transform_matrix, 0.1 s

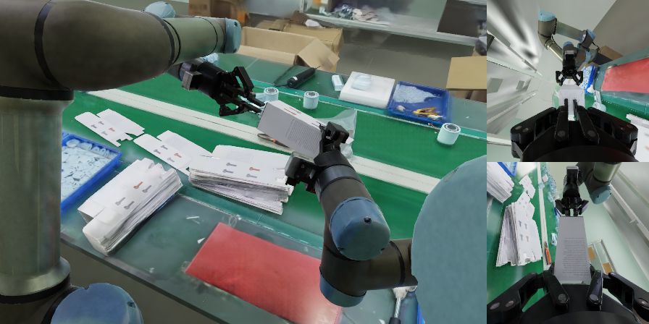R 492 136 286, 87 45 -21, 32 -20 92, 68. L 528 297 316, -19 -97 -16, -33 22 -92, 13. Camera -116 9 729, 69 34 -64, 45 -89 0
right matrix: -0.370 0.324 0.871 0.492 0.871 -0.205 0.446 0.136 0.323 0.924 -0.207 0.286; gripper: 0.068
left matrix: -0.926 -0.327 -0.189 0.528 0.121 0.217 -0.969 0.297 0.358 -0.920 -0.161 0.316; gripper: 0.013

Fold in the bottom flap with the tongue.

right matrix: -0.437 0.292 0.850 0.509 0.885 -0.026 0.464 0.134 0.158 0.956 -0.247 0.286; gripper: 0.028
left matrix: -0.926 -0.327 -0.188 0.533 0.120 0.217 -0.969 0.354 0.357 -0.920 -0.161 0.328; gripper: 0.054
